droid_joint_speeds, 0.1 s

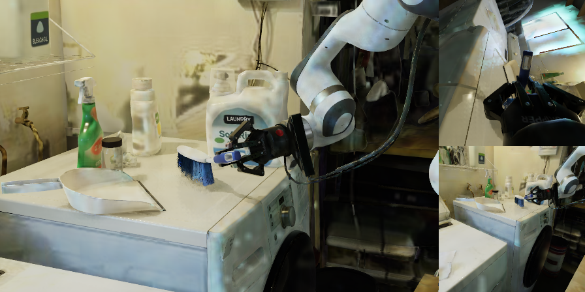R joints -14 1 -10 -142 91 100 -39, 530 35 97, 50 85 -17, 31 1 95, 24. Camera -143 1082 444, 53 -81 -25, -84 -55 0

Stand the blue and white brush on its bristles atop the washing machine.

[-0.01, 0.10, 0.00, 0.01, 0.02, -0.02, -0.12, 1.00]
